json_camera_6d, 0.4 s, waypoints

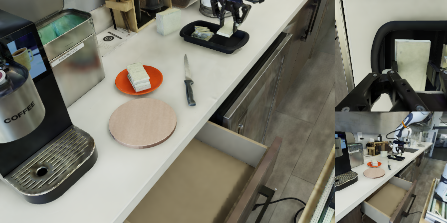R 213 -296 1053, 6 71 70, -81 -38 45, 46. Camera 790, -5 -73 -68
{"arm": {"position": [0.213, -0.296, 1.053], "rotation": [-0.581, 0.596, -0.553, -0.811, -0.375, 0.448], "gripper": 0.046}}

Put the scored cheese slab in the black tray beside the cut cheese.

{"arm": {"position": [0.211, -0.293, 1.070], "rotation": [-0.564, 0.586, -0.582, -0.824, -0.357, 0.440], "gripper": 0.007}}
